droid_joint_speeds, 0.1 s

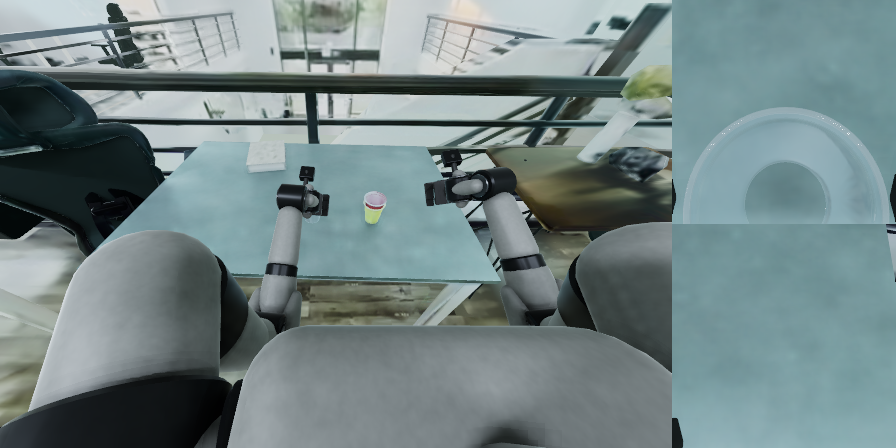R joints -5 27 4 -124 33 73 17, 591 -283 137, 73 -13 -67, 1 -98 20, 89. L joints 1 -1 -6 -117 -3 72 -2, 607 137 67, 70 -8 -71, -11 -99 0, 90. Torso joints 586. Base. Camera 65 57 554, 68 -1 -73, 0 -100 1

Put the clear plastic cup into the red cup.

[0.00, 0.00, 0.00, 0.00, 0.00, 0.00, 0.00, 0.01, 0.00, -0.02, 0.00, 0.00, -0.03, 0.00, -0.03, 0.00, 0.000, 0.000, 0.000, 0.00]
